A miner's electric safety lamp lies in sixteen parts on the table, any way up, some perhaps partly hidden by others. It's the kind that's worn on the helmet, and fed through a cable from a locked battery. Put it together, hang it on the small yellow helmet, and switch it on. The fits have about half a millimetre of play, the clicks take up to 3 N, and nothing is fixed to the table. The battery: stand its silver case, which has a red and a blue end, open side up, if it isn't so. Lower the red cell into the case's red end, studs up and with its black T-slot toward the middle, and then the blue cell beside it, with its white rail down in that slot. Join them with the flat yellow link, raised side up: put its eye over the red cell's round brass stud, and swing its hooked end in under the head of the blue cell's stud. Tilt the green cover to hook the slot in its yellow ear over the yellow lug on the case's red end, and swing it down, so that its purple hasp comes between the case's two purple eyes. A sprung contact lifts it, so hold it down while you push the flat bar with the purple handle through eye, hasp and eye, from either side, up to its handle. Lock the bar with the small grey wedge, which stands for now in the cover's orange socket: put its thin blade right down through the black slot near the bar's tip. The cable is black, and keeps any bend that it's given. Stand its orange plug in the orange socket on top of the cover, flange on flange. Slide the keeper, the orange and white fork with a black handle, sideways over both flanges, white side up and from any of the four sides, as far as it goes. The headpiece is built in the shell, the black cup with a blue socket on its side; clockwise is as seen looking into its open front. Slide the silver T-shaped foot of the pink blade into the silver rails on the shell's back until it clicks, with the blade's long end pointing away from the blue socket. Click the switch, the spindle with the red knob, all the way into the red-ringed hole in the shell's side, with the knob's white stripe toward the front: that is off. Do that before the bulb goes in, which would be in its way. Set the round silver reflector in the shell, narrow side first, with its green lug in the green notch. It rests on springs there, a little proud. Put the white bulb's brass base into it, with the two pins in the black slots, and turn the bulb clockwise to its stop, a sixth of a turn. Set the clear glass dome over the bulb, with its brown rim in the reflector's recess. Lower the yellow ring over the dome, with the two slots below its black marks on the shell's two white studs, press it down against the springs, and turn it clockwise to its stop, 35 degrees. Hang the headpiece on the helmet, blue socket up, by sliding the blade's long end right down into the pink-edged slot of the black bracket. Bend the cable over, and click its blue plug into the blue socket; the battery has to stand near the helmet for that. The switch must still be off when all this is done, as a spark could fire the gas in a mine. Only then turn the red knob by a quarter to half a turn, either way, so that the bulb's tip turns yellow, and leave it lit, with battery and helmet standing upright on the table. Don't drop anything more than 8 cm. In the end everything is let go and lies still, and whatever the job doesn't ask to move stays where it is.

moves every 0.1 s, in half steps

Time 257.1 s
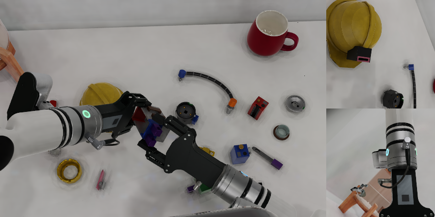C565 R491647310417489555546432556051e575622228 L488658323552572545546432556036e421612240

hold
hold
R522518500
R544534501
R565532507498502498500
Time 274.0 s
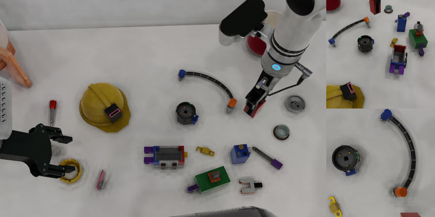C565 R547672336499600500571501571028e577575294 L455661301561579513520501402052e397589239

R464482481502514500490 L527520486501484486500
R452486472502526500490 L537518491503478484500
R452488470500518500490 L535520485501482484500
R454490471500518498490 L533520486501480484500
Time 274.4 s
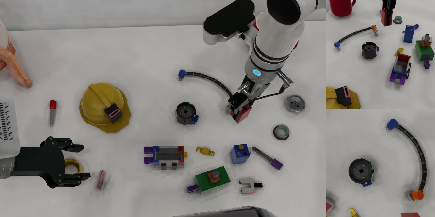C565 R538669331499600501582500558028e576573294 L461665299566572522533499406052e398595229

R445490466500524498490 L539522487501476482500
R447490468500518500490 L533520486501482484500
R452490470500518500490 L535520485501482484500
R447488466500526500490 L541520487503476482500
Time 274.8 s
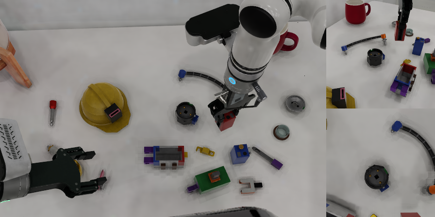C565 R528667325500600501591500541028e572573295 L468669297570563534547496412052e403602219

R450490470500518502490 L535520485501482484500
R450490470500518500490 L535518485501482484500
R445488466500526498490 L539520489503476482500
R445490468500516500490 L535518485501480484500
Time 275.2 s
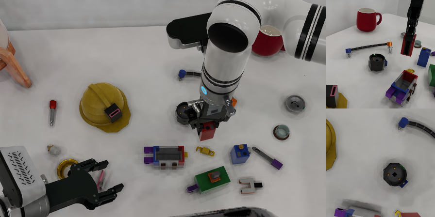C565 R518665318500600500597500524028e565573296 L474673295571555545558492419052e411609208

R448490470500518502490 L535518489501480482500
R447488468500526500490 L537520491501476482500
R450490470500518500490 L535518487499480482500
R458500475500514500490 L535516489501480482500
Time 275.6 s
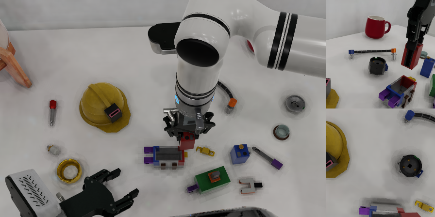C565 R508664313499600501600500508028e558573295 L481677293569546555567486427052e423613200

R466508480500514500490 L533518491501478482500
R470510480500512500490 L533516489501480484500
R481506489 L520508497499488490500
R492510497 L516506497499490490500e518502493
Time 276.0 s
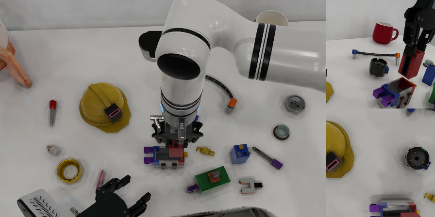C565 R504665310500600500600500501028e554574295 L486680291567540563573480435052e433616196

R498514500 L514506497501490492500e518502493
R500516498 L516510493499490492500
R502514498 L516506497499492492500
R500514500 L514506497499492492500
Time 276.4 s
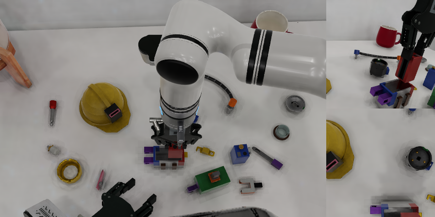C565 R503668310499600501600501501028e554576294 L488682290564536567576477439052e437617194

R500514500 L512506497502492494500
R500514498 L514506497499492492500e510500497
R502508498 L510502499500494494500e492498501
R502504500
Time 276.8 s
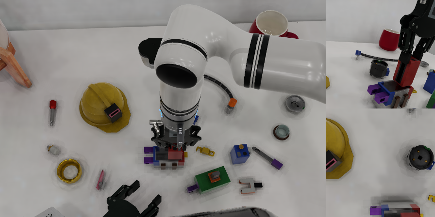C565 R503670310499600501600501501028e554577294 L490682290563534570578474443052e439617194

hold
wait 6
R500502500
R502504502
hold
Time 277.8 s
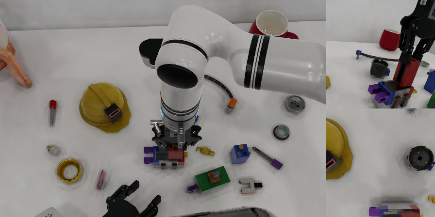C565 R504670310500600501600500501028e554577294 L490682290563534570578474443052e439617194

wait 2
R500502500
R500504500
R500506500
R500508500
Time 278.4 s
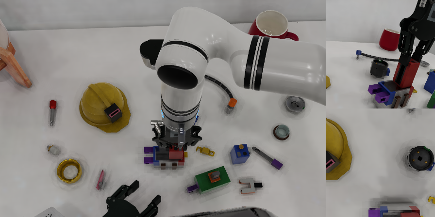C565 R504671310500600501600500501028e554578294 L490682290563534570578474443052e439617194

R500508500
R500510500
R500514500
R500510500
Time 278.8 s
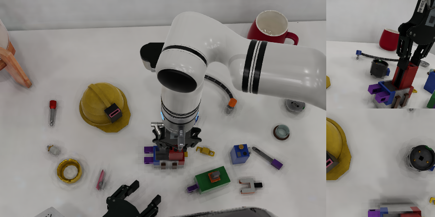C565 R504673310500600501600500501028e553579293 L490682290563534570578474443052e439617194

R500510498
R500512500
R500512500
R500512500
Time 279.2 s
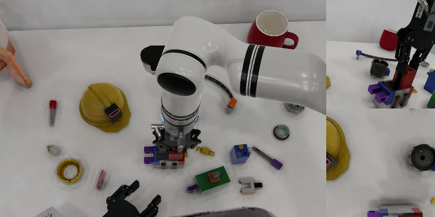C565 R504675310500600501600500501028e553580293 L490682290563534570578474443052e439617194

R500514498
R500512498
R500512498
R500514500
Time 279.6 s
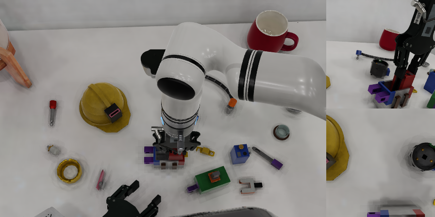C565 R504678310500600501600500501028e553581292 L490682290563534570578474443052e439617194

R500514500
R500514500
R500514498
R500510498
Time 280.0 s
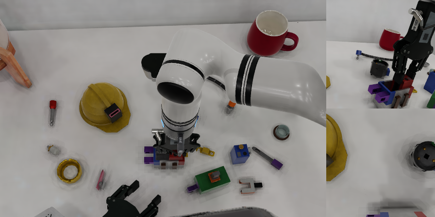C565 R504680310500600501600500501028e552583292 L490682290563534570578474443052e439617194

R498508500
R500508500
R500504500
hold
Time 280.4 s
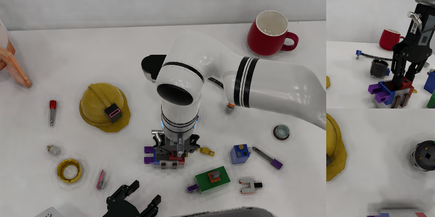C565 R504682310500600501600500501028e552583291 L490682290563534570578474443052e439617194

hold
hold
R500500500500500500517
R500500500500500500517
R500500500500500500512
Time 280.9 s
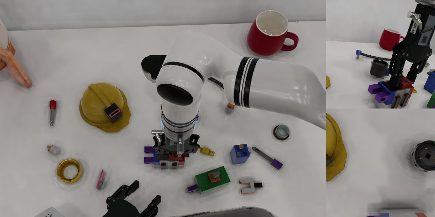C565 R504682310500600501600500501042e552583291 L490682290563534570578474443052e439617194

hold
hold
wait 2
R500474498
R500450498
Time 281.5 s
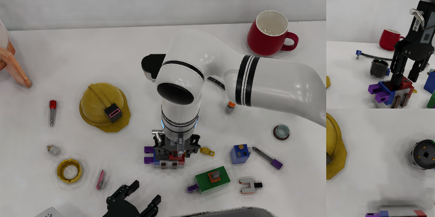C565 R504679309500600500600500501043e553582292 L490682290563534570578474443052e439617194

R508448503500514500500
R518462505500528500500
R524480502500532500500
R526492500500534500500
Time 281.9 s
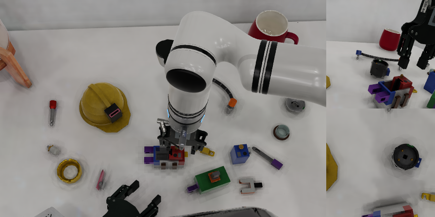C565 R507672310500600500598500482043e557579293 L490682290563534570578474443052e439617194

R526498502500534500500
R526498502500534500500
R528500502500536500500
R528500502500536500500
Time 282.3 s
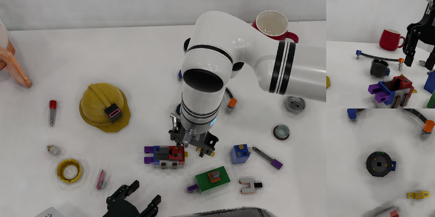C565 R512673310500600501590501457043e562580293 L490682290563534570578474443052e439617194

R528500502500536500500
R526498500500536500500
R526498500500536500500
R528500502500534500500
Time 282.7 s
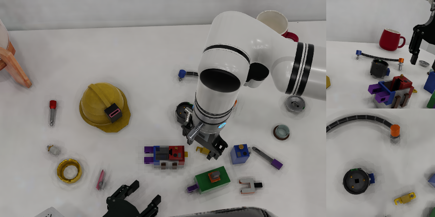C565 R517673310500600501576501434043e567582293 L490682290563534570578474443052e439617194

R528500502500534500500
R528500502500536500500
R526500500500536500500
R528500500500536500500
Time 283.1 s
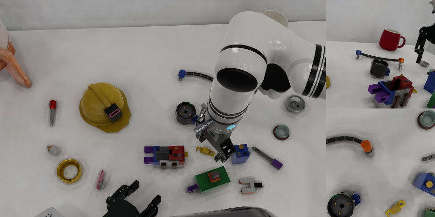C565 R522673310500600501556501417043e571583292 L490682290563534570578474443052e439617194

R528498500500536500500
R528498502500536500500
R518500503500520500500
R516500501500516500500
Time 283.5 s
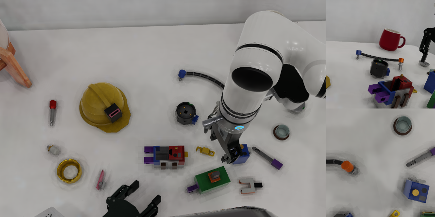C565 R527673310500600501538501407043e575584291 L490682290563534570578474443052e439617194

R516498501500522500500
R518498501500522500500
R516500501500522500500
R516500501500522500500
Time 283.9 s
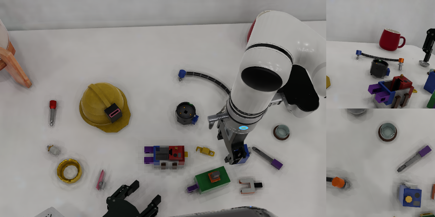C565 R529673310499600501522501402043e578585290 L490682290563534570578474443052e439617194

R518500501500520500500
R514498501500516500500
R508498501500508500500
hold
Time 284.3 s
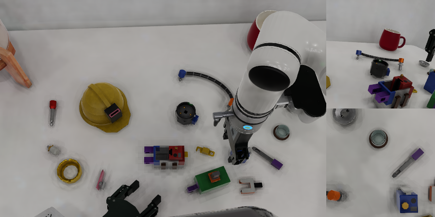C565 R531673310499600500514500401043e580585289 L490682290563534570578474443052e439617194

hold
hold
R506502502
R510506503
R510506503
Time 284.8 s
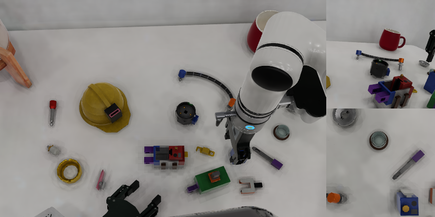C565 R533674310499600500514501401043e581586289 L490682290563534570578474443052e439617194

R512506503
R514508503
R512508501
R510508501
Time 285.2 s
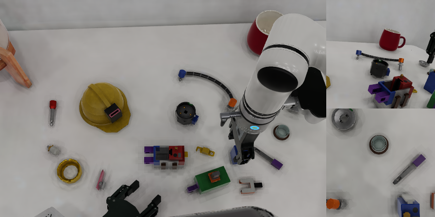C565 R535675310499600500514501401043e582586288 L490682290563534570578474443052e439617194

R512508501
R512506501
R512508503
R510510503
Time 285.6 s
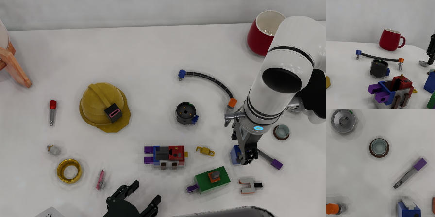C565 R537676311499600501514501401043e583587287 L490682290563534570578474443052e439617194

R512508501
R510510501
R508512501
R508512501
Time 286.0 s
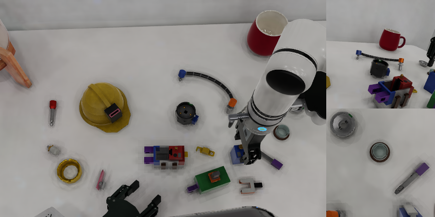C565 R539678311499600501513501401043e584587286 L490682290563534570578474443052e439617194

R504512500
R502514498
R500514498
R500514498
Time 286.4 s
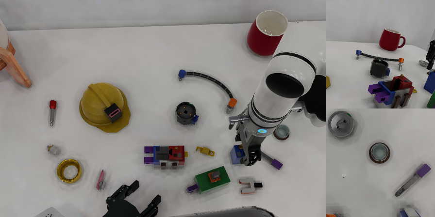C565 R539680311499600501513501401043e584588286 L490682290563534570578474443052e439617194

R500516498
R500514498
R500508498
hold
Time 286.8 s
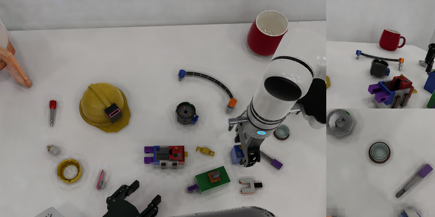C565 R539682311499600501513501401043e584589285 L490682290563534570578474443052e439617194

R498502498500500500474
R498502498500500500473
R498502498498500500483
R500500498498500500490
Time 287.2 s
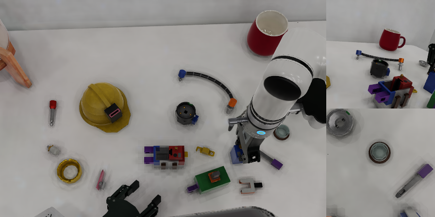C565 R539682311499600500513500401028e584589285 L490682290563534570578474443052e439617194

R500500498500500500490
R500500498500500500490
hold
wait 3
R500474500 L486496499
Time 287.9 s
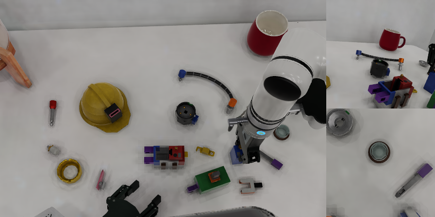C565 R539682311500600500513500401028e584589286 L490682290563534570578474443052e438617194

R498448500 L472492498
R474440504 L464488501
R454446503502502500490 L466488501
R460466501 L478492502e472492498
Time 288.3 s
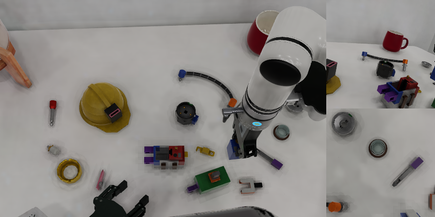C565 R534672311500600500512500401028e581585289 L484681289562534570578474443052e435615193

R452478500500502502490 L492496501e478494500
R440480498
R422476498500502502490
R426476498500504500490
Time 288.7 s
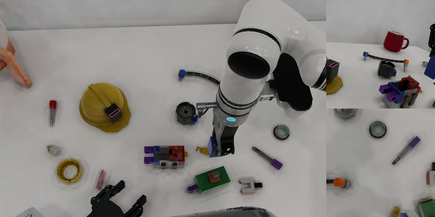C565 R523668311500600500508500400028e571584291 L483681289562534570578474443052e432615193

R426478498500504500490
R423478496502504500490
R423478496500504500490
R428478497500504502490
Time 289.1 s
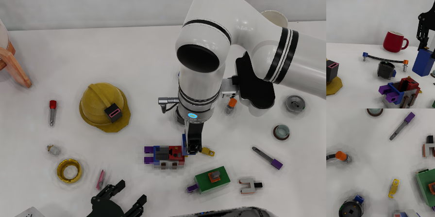C565 R510664310500600500505500400028e559581293 L483680289563534570578474443052e432615194

R438480497 Le486496501
R462488495 Le484496501
R468498496500502500490 L496500500
R466504499
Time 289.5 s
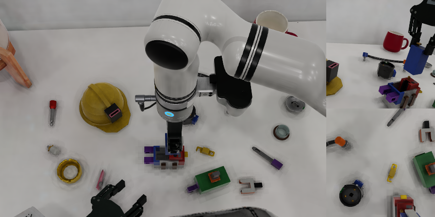C565 R501662310500600500502500400028e550580292 L483680289563534570578475443052e431615194

R464504499
R474502500
R486508501
R492512501
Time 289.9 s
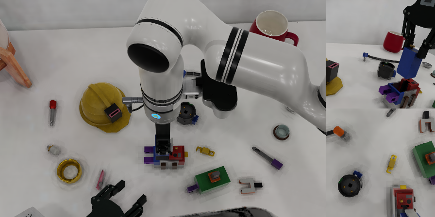C565 R497664310500600500502500400028e546580291 L483680289563534570578474443052e430614194

R496514500
R500516500
R500516502
R498516502
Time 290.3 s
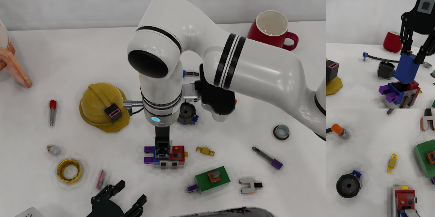C565 R497667310499600500502500400028e546581291 L483680289563534570578474443052e430614194

R498508500 Le488496501
Re500492502 Le488496501
Re500490504
R496496504
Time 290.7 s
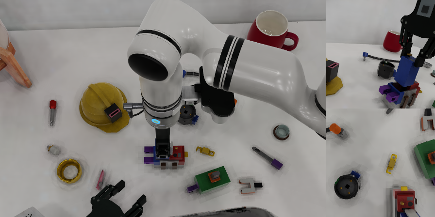C565 R497668309500600500502500400028e546580291 L483680289563534570578475443052e429614194

R496498504
hold
hold
hold
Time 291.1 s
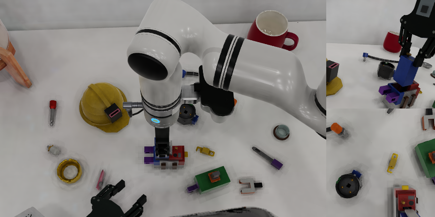C565 R497668310499600500502500400028e545580291 L483680289563534570578474443052e429614194

hold
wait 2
R502500500500502498490
hold
hold
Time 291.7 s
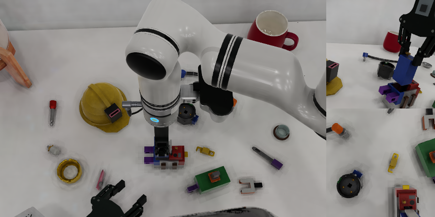C565 R497667310500600500502500400028e545580291 L483680289563534570578474443052e429614194

R502502498
R502504500
R500506500
R500508500
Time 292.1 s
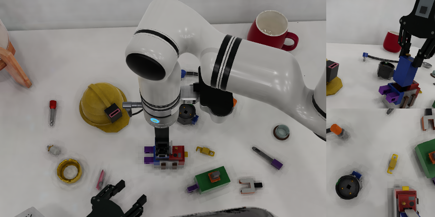C565 R497668310500600500501500400028e545580291 L483680289563534570578474443052e429614194

R498508500
R500508502
R500508502
R502508502
